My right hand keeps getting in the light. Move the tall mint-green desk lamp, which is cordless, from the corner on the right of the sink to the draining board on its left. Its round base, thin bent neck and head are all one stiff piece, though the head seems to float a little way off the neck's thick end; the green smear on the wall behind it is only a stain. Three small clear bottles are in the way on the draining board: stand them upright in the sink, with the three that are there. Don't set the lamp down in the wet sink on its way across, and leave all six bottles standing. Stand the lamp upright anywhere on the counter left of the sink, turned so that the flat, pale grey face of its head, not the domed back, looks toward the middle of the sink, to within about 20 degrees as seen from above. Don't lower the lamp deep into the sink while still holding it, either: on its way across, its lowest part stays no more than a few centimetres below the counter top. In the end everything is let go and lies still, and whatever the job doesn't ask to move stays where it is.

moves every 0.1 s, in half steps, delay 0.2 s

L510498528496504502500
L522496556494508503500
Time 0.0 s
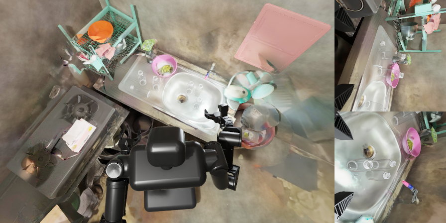C571 R575787355471558576594504533094e582774235 L439787320509527596600496492095e435739183

L527482574497512503500e424568550
L529484572494512503493e412570563
L531482572495514506493
L530480574497512503494
L527482574497510503494
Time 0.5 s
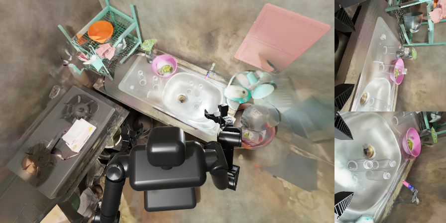C571 R575787355471558576594504533094e582774235 L443788332515534593599498485094e424750191

L527484574496510504500e463572602
L527480574496510504500e464566611
L526482575496512504495
L526484575494512503500
L526484575494510503500
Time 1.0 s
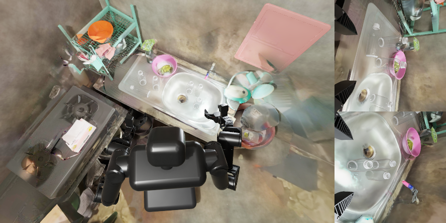C571 R575787355471558576594504533094e582774235 L451786351523541588597500475086e416769216

L527482574497510503495
L527486574494512503500
L527488574494512503500
L526484575494510503495
L529488572494510503500
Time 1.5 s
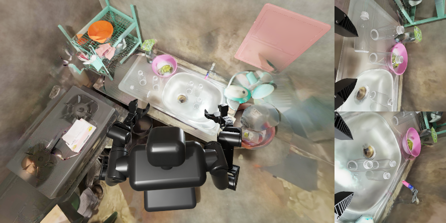C571 R575787355471558576594504533094e582774235 L457784368530548583594501466080e415778245

L529486572494510503500
L528490570493512505495
L529490572492512503500e489468601
L527490571492510503500e489462595
L519490569493508505495
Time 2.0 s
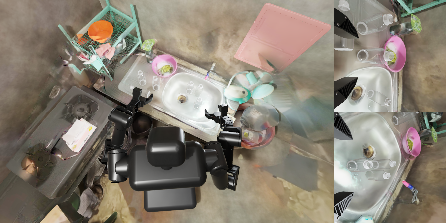C571 R575787355471558576594504533094e582774235 L465782385536554576590500457074e416776271

L520492559496508504500
L518494549496508504500
L516496539496506502500
L511494532497504500500
L508498518e490480523
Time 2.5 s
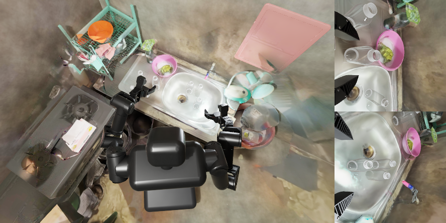C571 R575787355471558576594504533094e582774235 L469781400540559570587501451069e415768289

L506498514499502501500e487480520
L501500517497502503500
L505496518
L505498515499504501500
L508498512
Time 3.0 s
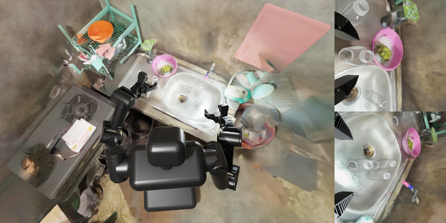C571 R575787355471558576594504533094e582774235 L471781405541561568586500449069e414763295

L505498515
L503498511
L504500504e492488509
Le490490505
L496500502
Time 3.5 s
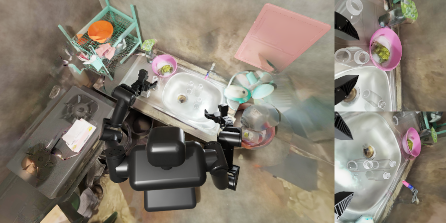C571 R575787355471558576594504533094e582774235 L473780407542561567585500447069e414761298

hold
hold
hold
hold
hold
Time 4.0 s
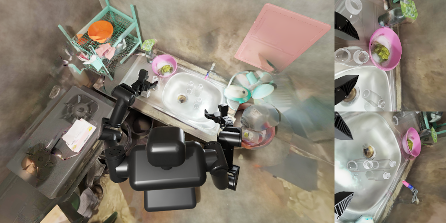C571 R575787355471558576594504533094e582774235 L473780407542561567585500447069e414760299

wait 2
L509518519497502500500
L520534537
L521536536
L518528525
L512518519500500500490
L512514514500500500490
L507508507500502500460
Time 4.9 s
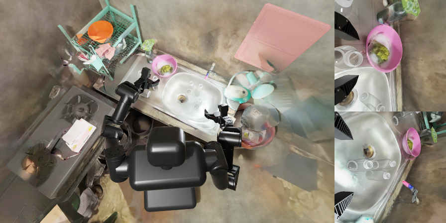C571 R575787355471558576594504533094e582774235 L476787415542562566585500447068e416758302

L504502501500502500460
L501498501500500500460
L500500500500500500474
L500500500500500500483
L500500500500500500483
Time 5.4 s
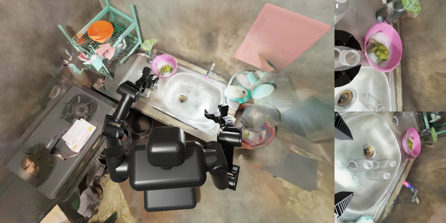C571 R575787355471558576594504533094e582774235 L477788416543562566584500446028e418758303

L500498500500500500484
hold
L500488500
L500478500
L501456501e492480514
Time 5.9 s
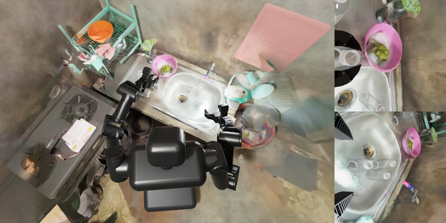C571 R575787355471558576594504533094e582774235 L477788416542562566584500446027e418758304

L503442503e494476519
L499458504
L500482503
hold
hold
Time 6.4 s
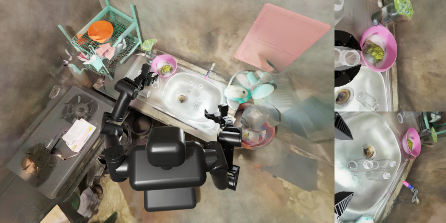C571 R575787355471558576594504533094e582774235 L477779416542562566584500446027e417755306

L528500482500504500490
L552498464500508500490
L567498456499512499490
L565504456500514500490
L563508458500518500490
L560514458500518500490e493500496
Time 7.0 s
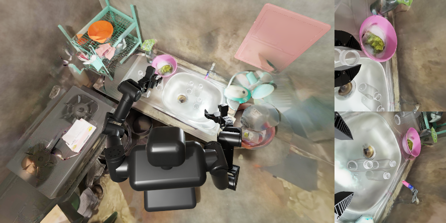C571 R575787355471558576594504533094e582774235 L486779410546562564581500442027e419756306

L559512459501516499490
L555514461501514501490
L560514458500514500490
L563516455500516500490
L563514455500516500490
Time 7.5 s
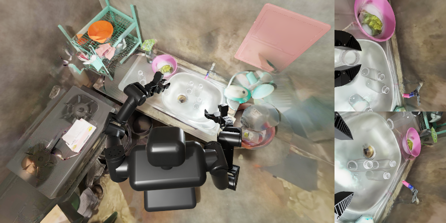C571 R575787355471558576594504533094e582774235 L501782400554562557572500431027e420758305

L563514455500514500490
L565514456499514499490
L565516456499516499490e510500504
L562514456500516500490e509498505
L559514459501514501490
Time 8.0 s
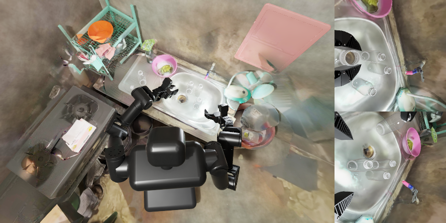C571 R575787355471558576594504533094e582774235 L517785389561562549563500422027e424760304

L561514461500514500490
L563514458500514500490
L559518459500518500490
L560522458501522499490
L555526461500520500490
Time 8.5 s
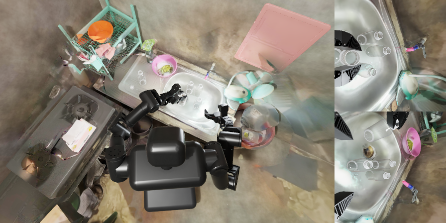C571 R575787355471558576594504533094e582774235 L532789379567562541552500415027e428760305

L551538462500514500490
L545548468500510500490e514500502
L541556467499508501490e514502499
L529562478
L522558485
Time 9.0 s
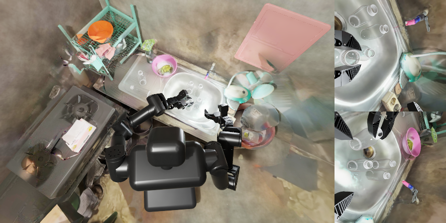C571 R575787355471558576594504533094e582774235 L544796370573561532541499409027e431760306

L514560485
L511548488
L507528493
L504524496
L503522497
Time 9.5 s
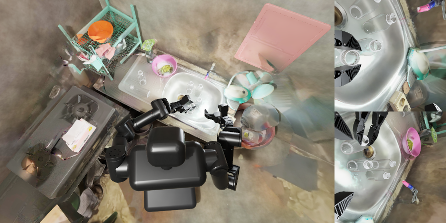C571 R575787355471558576594504533094e582774235 L549810367572562531539500408027e435763304

L501526496e496496504
L501520496e496494507
L497516503
L499514501
L500516500
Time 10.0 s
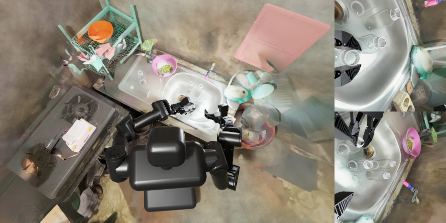C571 R575787355471558576594504533094e582774235 L550815366573561531539500408027e435763304

L501516499
L500512497
L501506496
hold
hold
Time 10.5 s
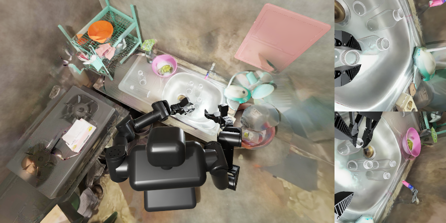C571 R575787355471558576594504533094e582774235 L550818367572562531539500408027e435763303

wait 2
L500500500500500500536
L500500500500500500536
L500498500500500500531
L500498500500500500514
L500484500
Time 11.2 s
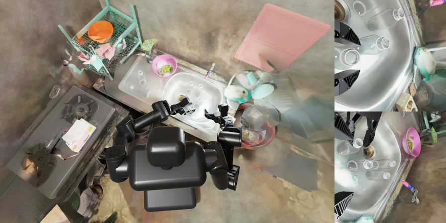C571 R575787355471558576594504533094e582774235 L550818366572562531539500408049e435763303

L500468500
L500446503
L497434506e485476522
L472444513501496499500e468478517
L444462522503494500500
